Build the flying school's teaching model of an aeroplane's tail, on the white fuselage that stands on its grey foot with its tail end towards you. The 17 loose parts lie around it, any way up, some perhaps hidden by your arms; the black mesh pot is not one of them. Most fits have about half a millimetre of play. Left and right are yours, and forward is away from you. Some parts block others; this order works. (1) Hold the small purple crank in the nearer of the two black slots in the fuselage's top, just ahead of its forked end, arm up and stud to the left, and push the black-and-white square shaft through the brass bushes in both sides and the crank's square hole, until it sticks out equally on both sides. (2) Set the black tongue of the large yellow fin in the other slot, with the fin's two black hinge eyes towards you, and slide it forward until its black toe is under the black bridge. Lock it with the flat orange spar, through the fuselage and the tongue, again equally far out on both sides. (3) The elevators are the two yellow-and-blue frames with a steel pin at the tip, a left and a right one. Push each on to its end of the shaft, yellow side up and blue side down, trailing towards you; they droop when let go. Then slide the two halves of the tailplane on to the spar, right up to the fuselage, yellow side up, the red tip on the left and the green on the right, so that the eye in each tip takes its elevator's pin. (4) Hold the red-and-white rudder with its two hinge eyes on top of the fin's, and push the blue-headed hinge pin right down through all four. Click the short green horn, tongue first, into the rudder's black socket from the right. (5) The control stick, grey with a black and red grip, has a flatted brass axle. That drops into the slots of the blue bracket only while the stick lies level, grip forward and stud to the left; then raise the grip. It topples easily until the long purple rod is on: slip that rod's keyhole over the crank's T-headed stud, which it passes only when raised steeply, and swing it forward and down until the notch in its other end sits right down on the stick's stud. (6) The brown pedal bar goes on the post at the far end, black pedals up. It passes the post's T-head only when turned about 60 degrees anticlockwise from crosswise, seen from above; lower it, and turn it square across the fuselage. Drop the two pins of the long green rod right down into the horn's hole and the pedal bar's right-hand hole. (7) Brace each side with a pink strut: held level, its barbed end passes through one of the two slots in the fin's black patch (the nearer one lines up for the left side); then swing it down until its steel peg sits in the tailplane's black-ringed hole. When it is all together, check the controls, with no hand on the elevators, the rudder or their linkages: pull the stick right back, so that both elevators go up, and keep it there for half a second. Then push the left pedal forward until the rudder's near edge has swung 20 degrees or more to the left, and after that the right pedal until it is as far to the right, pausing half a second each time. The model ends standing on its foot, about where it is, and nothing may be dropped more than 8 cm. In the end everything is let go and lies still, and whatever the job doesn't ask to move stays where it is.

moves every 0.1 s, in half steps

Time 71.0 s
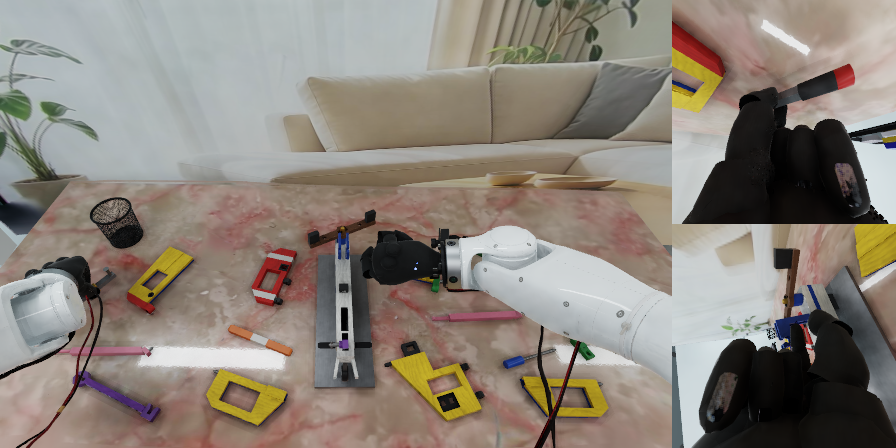C547 R519639360475581554595530499016e593577273 L374664354514597521417500556010e383571259

R561508518499516494500e456326604
R573508522499518494500e459334596
R584508527500520493500e462342588
R596508531500522490500e466350579
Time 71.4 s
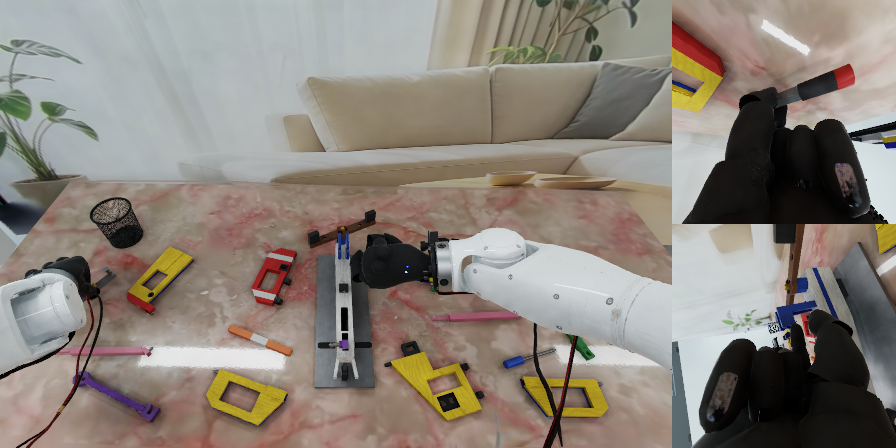C547 R513639358471581552594533502016e591573277 L374664354514597521417500556010e383571259

R605508535501524488500e471358573
R613508541502526487500e474366565
R620506545503528485500e478374555
R625506549503530485500e483384549
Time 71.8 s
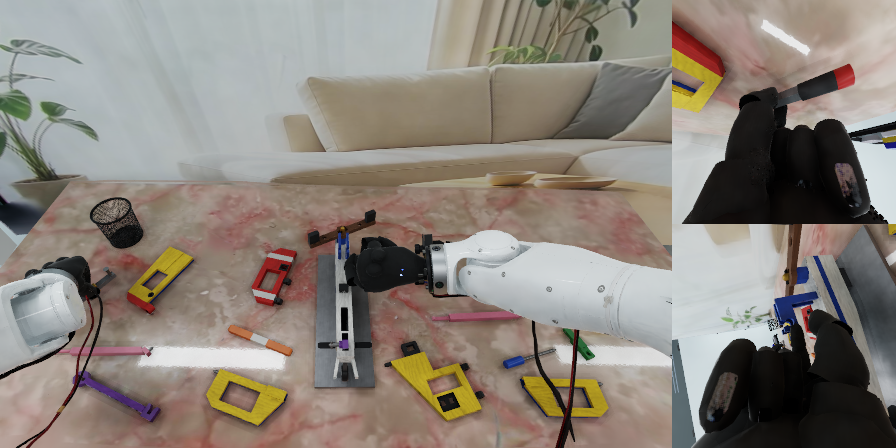C547 R511640356469581550594534503016e589569281 L374664354514597521417500556010e383571259

R626504550504530483500e487392542
R628502551506530485500e490402535
R627502553506530485500e494412530
R624500550505530486500e497422522
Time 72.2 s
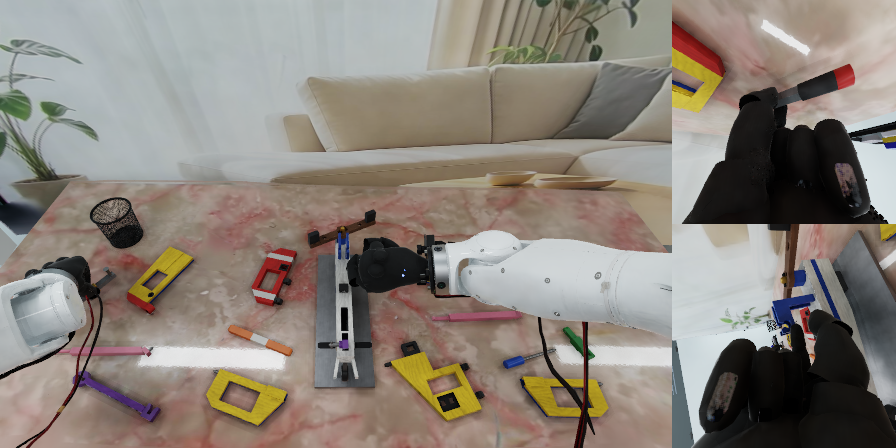C547 R513640357470581550594533503016e588564284 L374664354514597521417500556010e383571259

R618500548505528486500
R611498547505528489500
R594498540503526492500e500454510
R576500531501522496500e496458512
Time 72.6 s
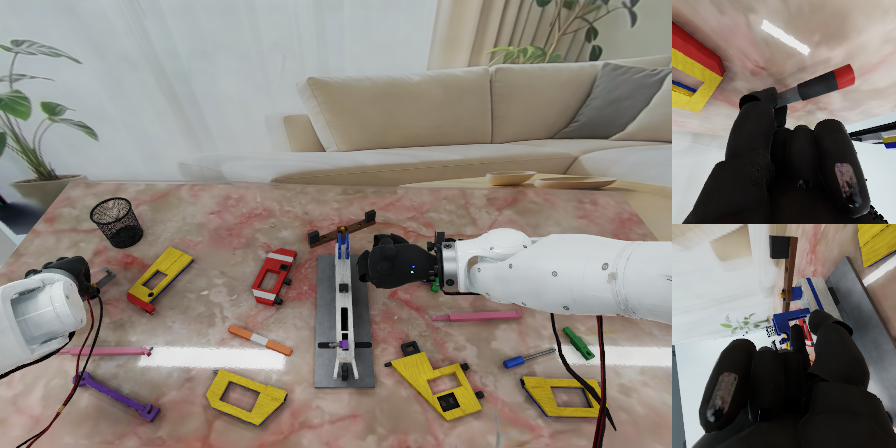C547 R517640359474581552595530500016e588560285 L374664354514597521417500556010e383571259

R577500530502520494500
R583500534503522492500
R584498537505522493500
R557500523502514497500
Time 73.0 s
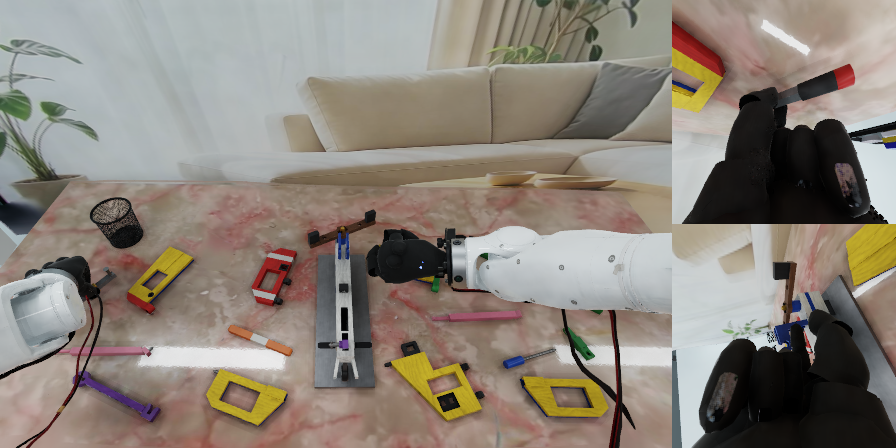C547 R523639362478581555595529495016e588557286 L374664354514597521417500556010e383571259

R537506509500510497500
R525508503498506496500
R512504501
R506502502
